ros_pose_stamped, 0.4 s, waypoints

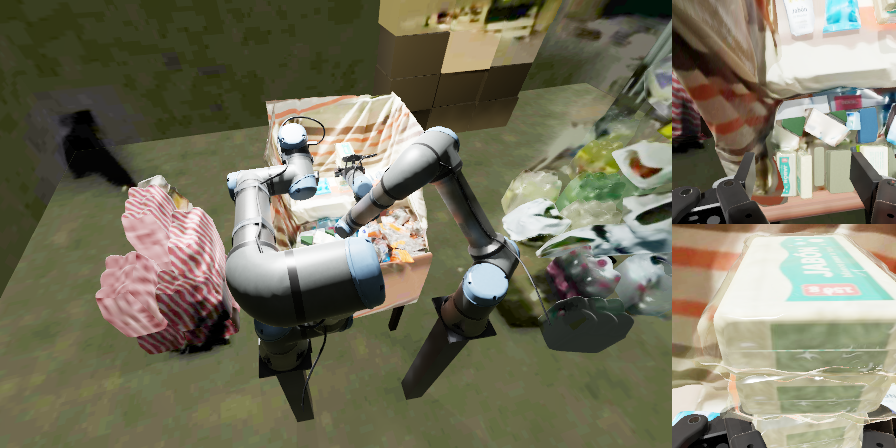R 740 -36 121, 93 3 -38, 3 -100 0, 58. L 445 194 278, 38 -1 -93, -4 -100 0, 68. Camera -386 208 1004, 66 -12 -74, -17 -99 0
right_pose: {position: {x: 0.7403, y: -0.0361, z: 0.1212}, orientation: {x: -0.829, y: -0.012, z: -0.559, w: 0.011}}
right_gripper: {position: 0.0576}
left_pose: {position: {x: 0.4447, y: 0.1935, z: 0.2777}, orientation: {x: 0.981, y: -0.022, z: 0.192, w: 0.002}}
left_gripper: {position: 0.0678}

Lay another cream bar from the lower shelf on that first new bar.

right_pose: {position: {x: 0.7488, y: -0.0294, z: 0.1055}, orientation: {x: -0.830, y: -0.013, z: -0.558, w: 0.011}}
right_gripper: {position: 0.0352}
left_pose: {position: {x: 0.4078, y: 0.2468, z: 0.3168}, orientation: {x: 0.976, y: -0.038, z: 0.213, w: 0.005}}
left_gripper: {position: 0.0676}
